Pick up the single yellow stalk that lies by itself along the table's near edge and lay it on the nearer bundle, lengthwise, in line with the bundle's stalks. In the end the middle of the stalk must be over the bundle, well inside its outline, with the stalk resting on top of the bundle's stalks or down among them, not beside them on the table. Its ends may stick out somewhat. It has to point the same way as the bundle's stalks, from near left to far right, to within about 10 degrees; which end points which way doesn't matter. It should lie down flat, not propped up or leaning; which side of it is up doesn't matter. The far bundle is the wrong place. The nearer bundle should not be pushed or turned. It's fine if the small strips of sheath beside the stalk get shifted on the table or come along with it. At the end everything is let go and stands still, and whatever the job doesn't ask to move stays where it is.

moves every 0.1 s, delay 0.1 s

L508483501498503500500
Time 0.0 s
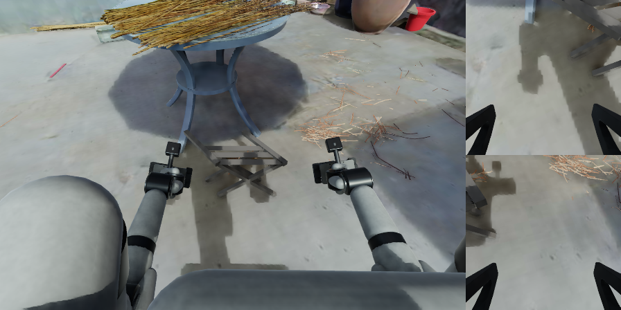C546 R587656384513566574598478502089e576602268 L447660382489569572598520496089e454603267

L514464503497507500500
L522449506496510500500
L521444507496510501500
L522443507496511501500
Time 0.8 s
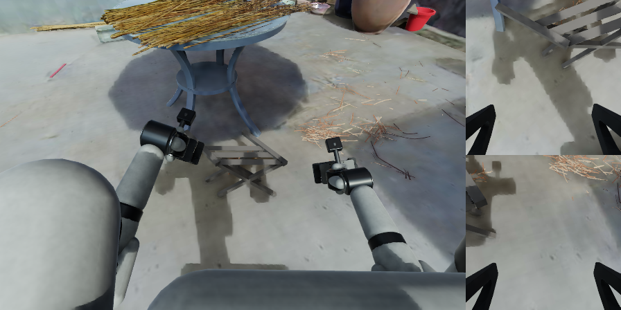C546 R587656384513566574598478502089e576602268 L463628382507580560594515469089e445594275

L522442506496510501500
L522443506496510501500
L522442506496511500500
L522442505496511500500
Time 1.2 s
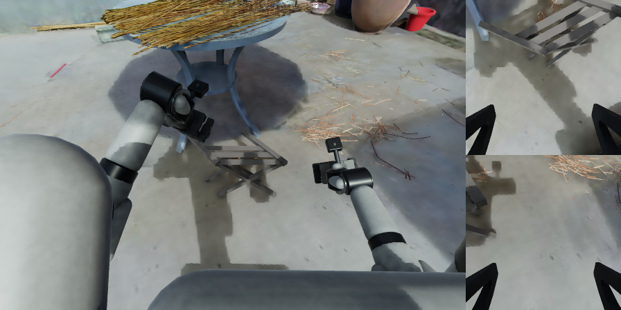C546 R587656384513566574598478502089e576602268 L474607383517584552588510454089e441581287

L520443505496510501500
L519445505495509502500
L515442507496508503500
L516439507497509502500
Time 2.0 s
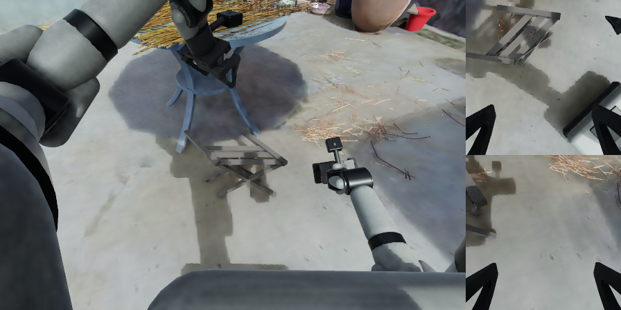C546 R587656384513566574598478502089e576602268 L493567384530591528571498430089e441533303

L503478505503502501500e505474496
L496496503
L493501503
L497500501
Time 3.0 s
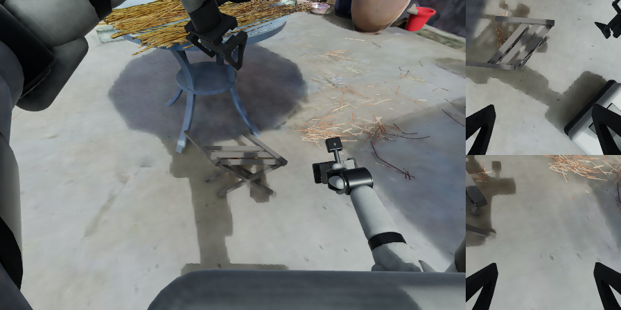C546 R587656384513566574598478502089e576602268 L495559385531591528568499427089e445521303

B505500500
B510500500
B515500500
B518500500
B519500500
B519500500
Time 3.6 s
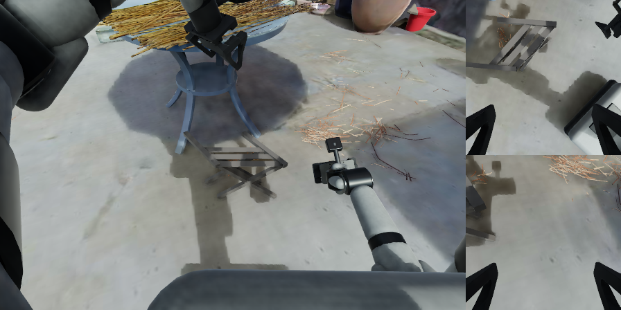C546 R587656384513566574598478502089e576602268 L495559385531591528568499427089e445521303

B519500500
B519500500
B519500500
B519500500
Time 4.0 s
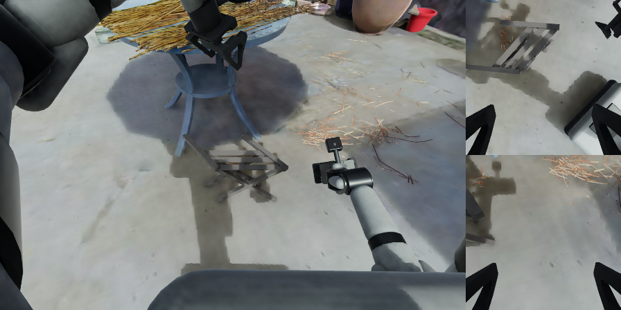C546 R587656384513566574598478502089e576602268 L495559385531591528568499427089e445521303

B519500500
B519500500
B519500500
B519500500
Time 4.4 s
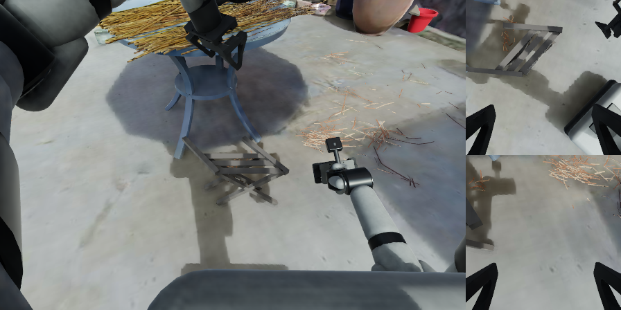C546 R587656384513566574598478502089e576602268 L495559385531591528568499427089e445521303

B519500500
B519500500
B519500500
B519500500
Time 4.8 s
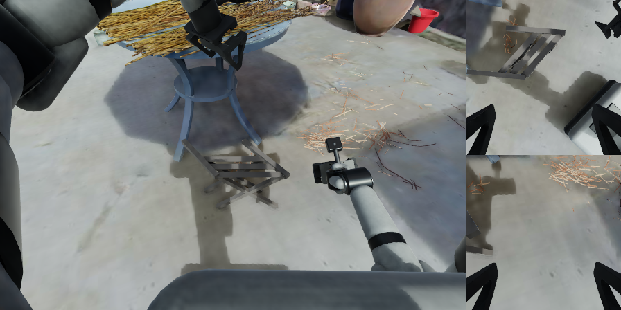C546 R587656384513566574598478502089e576602268 L495559385531591528568499427089e445521303

B519500500
B519500500
B519500500
B519500500
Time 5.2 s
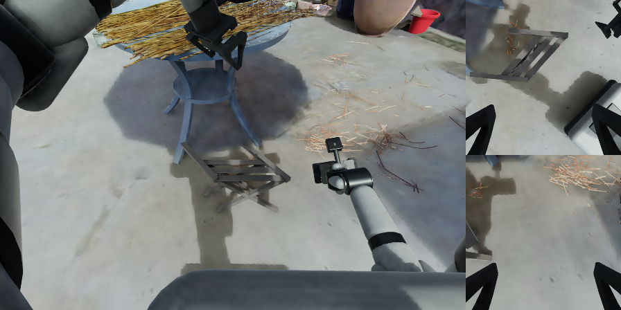C546 R587656384513566574598478502089e576602268 L495559385531591528568499427089e445521303

B519500500
B519500500
B519500500
B519500500
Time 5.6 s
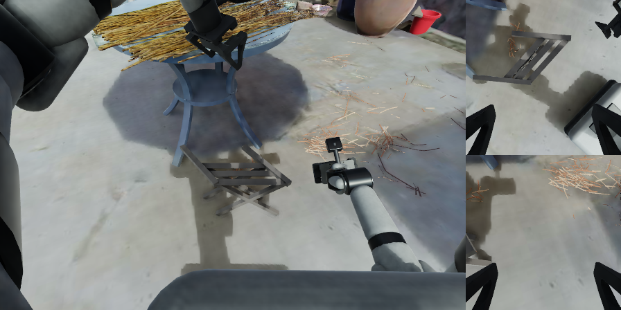C546 R587656384513566574598478502089e576602268 L495559385531591528568499427089e445521303

B519500500
B519500500
B519500500
B519500500
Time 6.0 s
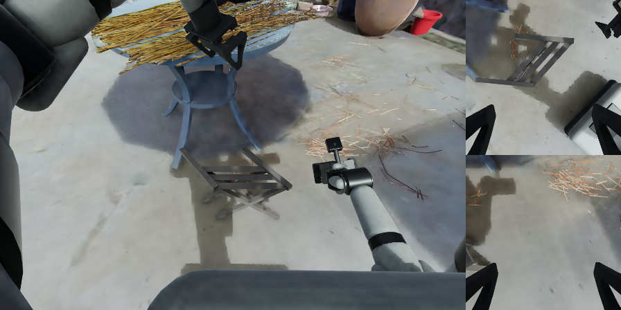C546 R587656384513566574598478502089e576602268 L495559385531591528568499427089e445521303

B519500500
B519500500
B519500500
B519500500
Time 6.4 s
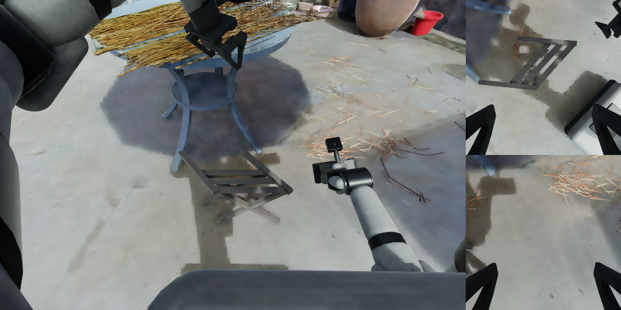C546 R587656384513566574598478502089e576602268 L495559385531591528568499427089e445521303

B519500500
B519500500
B519500500
B519500500
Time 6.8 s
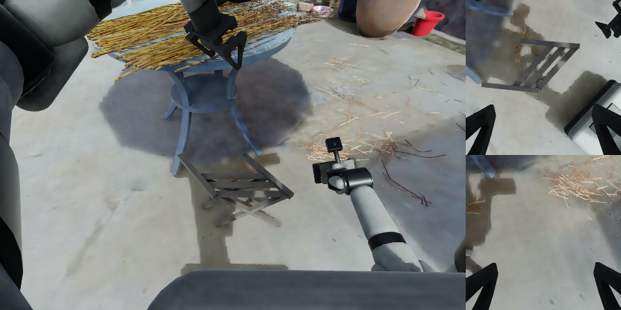C546 R587656384513566574598478502089e576602268 L495559385531591528568499427089e445521303

B519500500
B519500500
B519500500
B519500500
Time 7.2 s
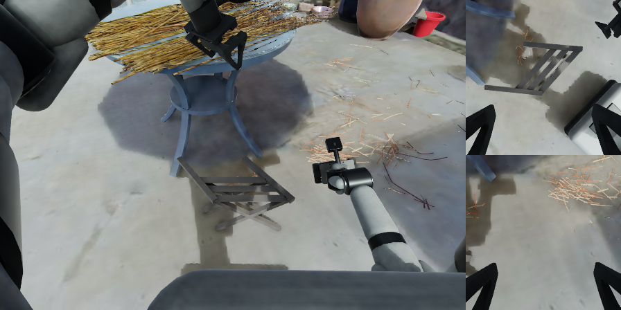C546 R587656384513566574598478502089e576602268 L495559385531591528568499427089e445521303

B519500500
B519500500
B519500500
B519500500
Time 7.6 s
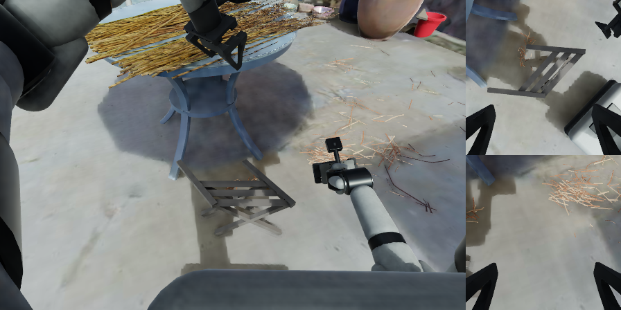C546 R587656384513566574598478502089e576602268 L495559385531591528568499427089e445521303

B519500500
B519500500
B519500500
B519500500
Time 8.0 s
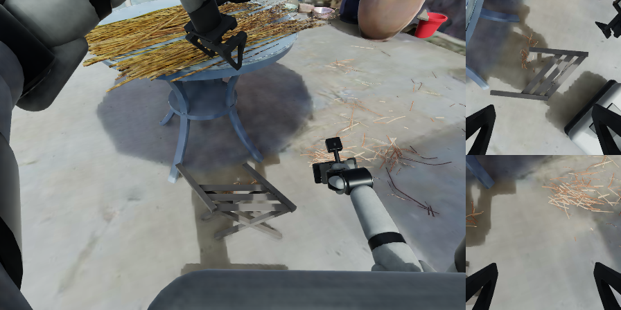C546 R587656384513566574598478502089e576602268 L495559385531591528568499427089e445521303

B519500501
B518500500
B519500500
B519500500
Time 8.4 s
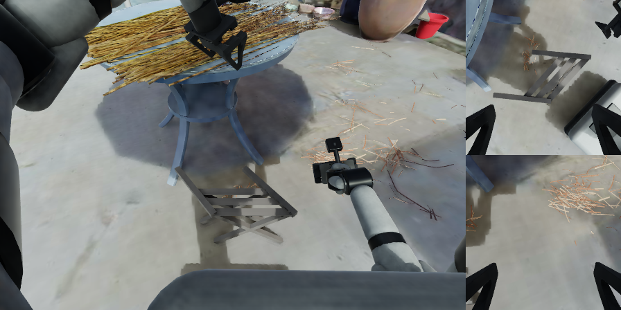C546 R587656384513566574598478502089e576602268 L495559385531591528568499427089e445521303

B519500500
B519500500
B519500500
B519500500
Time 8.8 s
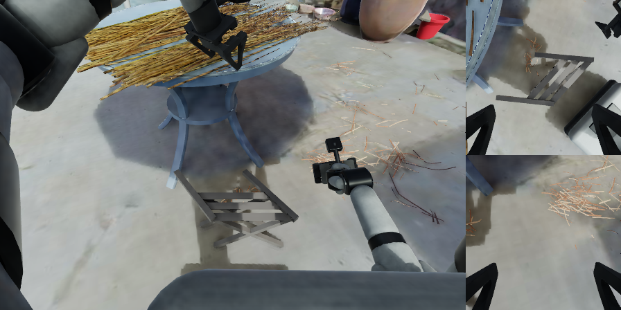C546 R587656384513566574598478502089e576602268 L495559385531591528568499427089e445521303

B519500500
B519500500
B519500500
B519500500
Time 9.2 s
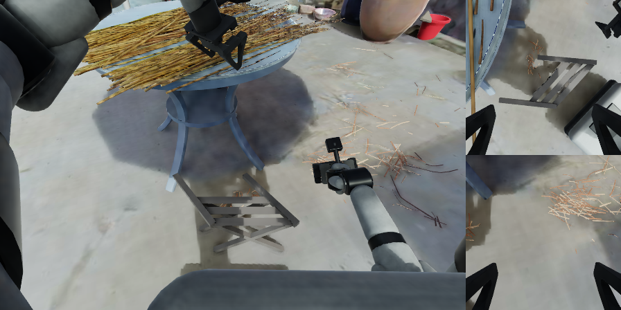C546 R587656384513566574598478502089e576602268 L495559385531591528568499427089e445521303

B519500500
B519500500
B519500500
B519500500
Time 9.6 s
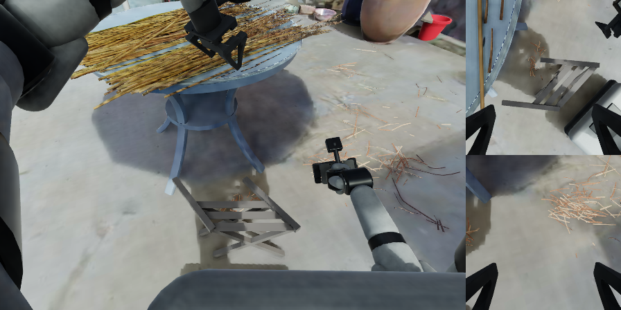C546 R587656384513566574598478502089e576602268 L495559385531591528568499427089e445521303

B519500500
B519500500
B519500500
B519500500
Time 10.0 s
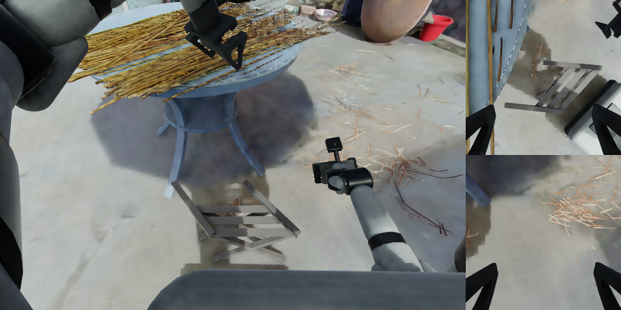C546 R587656384513566574598478502089e576602268 L495559385531591528568499427089e445521303

B519500500
B519500500
B519500500
B519500500
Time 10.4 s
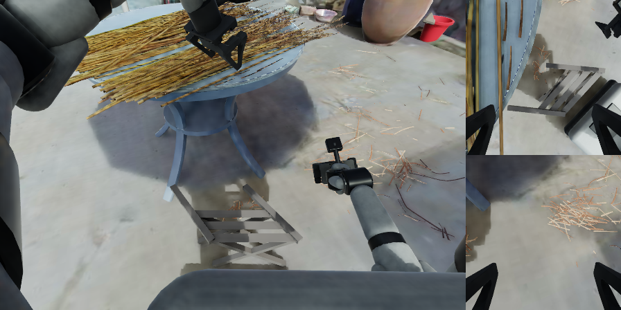C546 R587656384513566574598478502089e576602268 L495559385531591528568499427089e445521303

B519500500
B519500500
B519500500
B519500500
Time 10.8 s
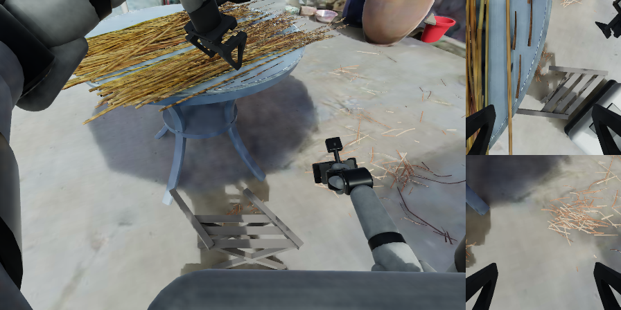C546 R587656384513566574598478502089e576602268 L495559385531591528568499427089e445521303

B519500500
B519500500
B519500500
B519500500
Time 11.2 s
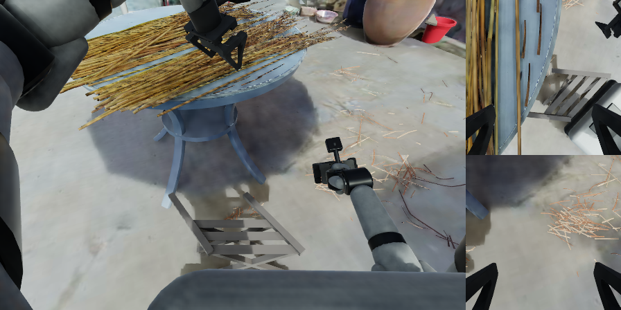C546 R587656384513566574598478502089e576602268 L495559385531591528568499427089e445521303

B519500500
B519500500
B519500500
B519500500
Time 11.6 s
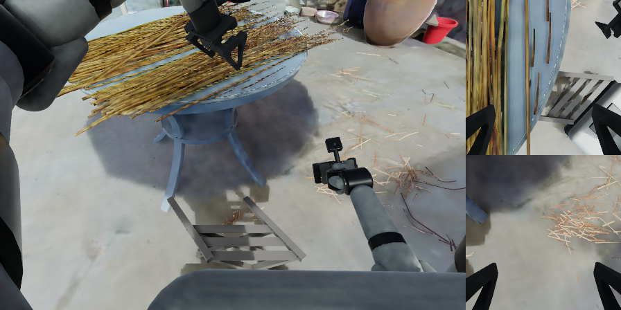C546 R587656384513566574598478502089e576602268 L495559385531591528568499427089e445521303

B519500500
B519500500
B514500500
B509500500
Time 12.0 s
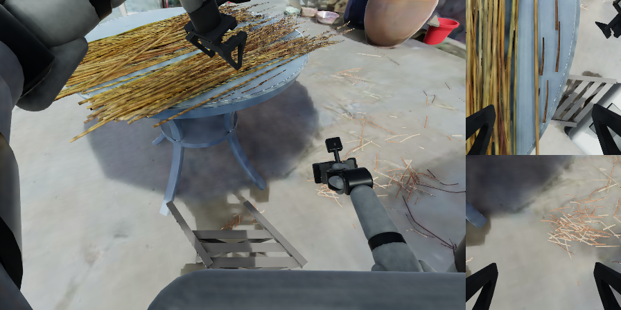C546 R587656384513566574598478502089e576602267 L495559385531591528568499427089e445521302

hold
hold
hold
hold
L501511503495499505460
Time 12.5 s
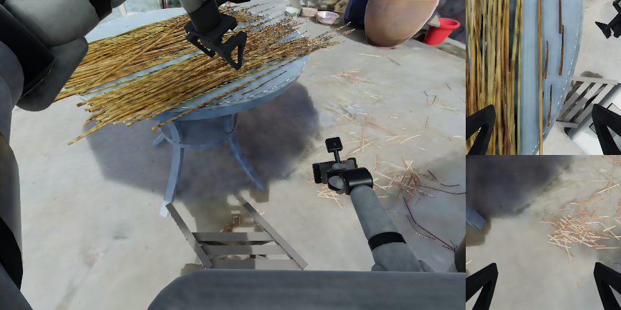C546 R587656384513566574598478502089e576602268 L495559385531591528568499427089e446520303

L503521507490499511460
L509523506490501511460
L515513505494503507466
L510512505495501505482e535488504
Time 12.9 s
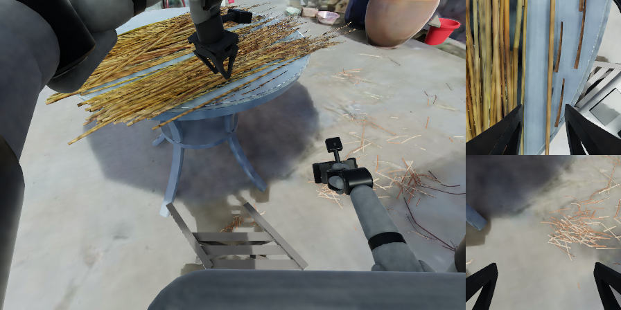C546 R587656384513566574598478502089e576602268 L494569387517597516570499429032e457516305

L506509502497501503495e524491501
L506505501499501501500
L505505501
L503509501499501501500
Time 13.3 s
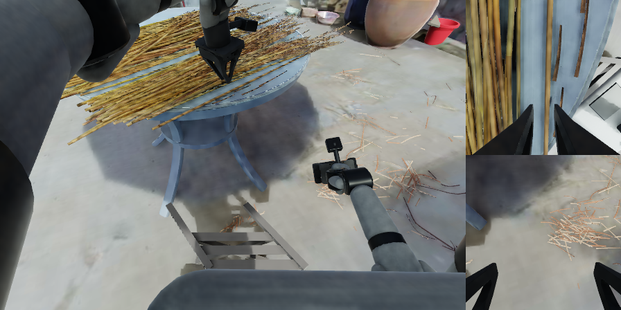C546 R587656384513566574598478502089e576602268 L496572388513598513570500428019e465513306

L502509501e508501501
L503509500
L503507500
L502506501
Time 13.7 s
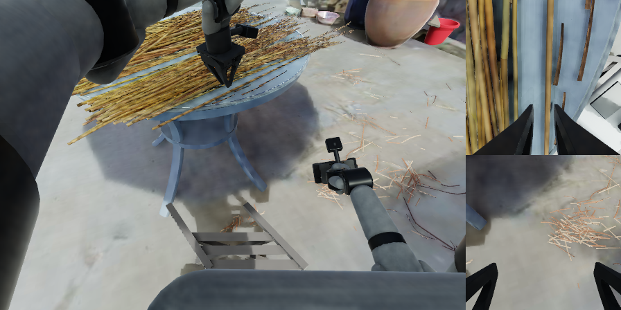C546 R587656384513566574598478502089e576602268 L495576388512599511570500428019e467514306

L503506501
L503505500e504500500
L503502500e504498500
hold
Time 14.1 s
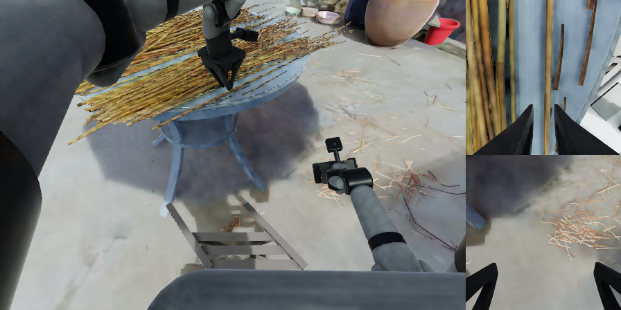C546 R587656384513566574598478502089e576602268 L496578388513599511569499428019e467514306

L501497502
L501498502
L501499502
hold
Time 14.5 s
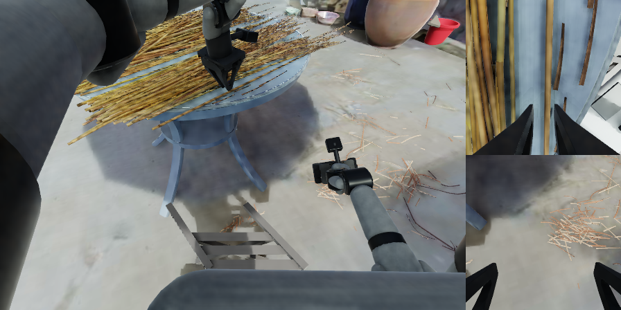C546 R587656384513566574598478502089e576602268 L496578388513599511569499428019e467514306

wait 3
L501504499
L502507498500501501500
L503509497
L503511496
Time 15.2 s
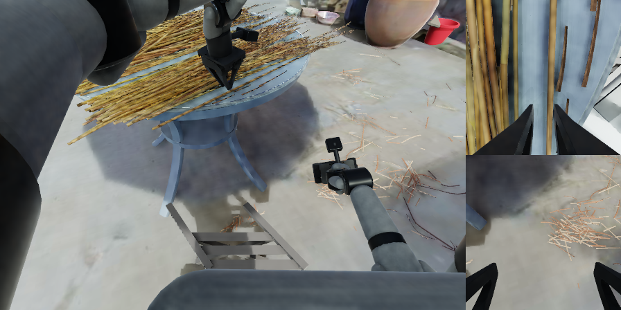C546 R587656384513566574598478502089e576602268 L496578389512599513569501428019e467514306

L502511496
L501510497e503501500
L500506498499500500481e503499499
L500500500500500500481 B500500500
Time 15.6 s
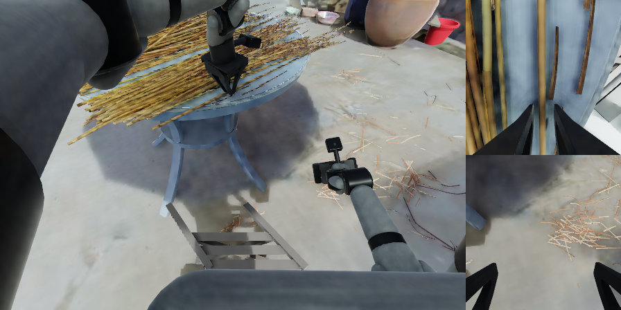C546 R587656384513566574598478502089e576602268 L497581388512599512568501427013e467515307

L500500500500500500493
L499500500500500500495
L499501500500500500495
L500487500500500500495
L500473499
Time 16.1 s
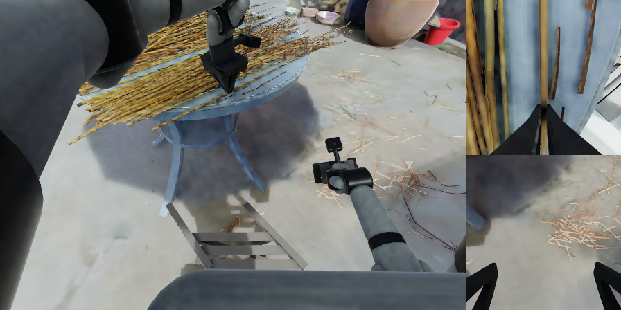C546 R587656384513566574598478502089e576602268 L497580388512599512568501427005e468514306

L500455500499500500495
L500447499
L501466499
L503489499
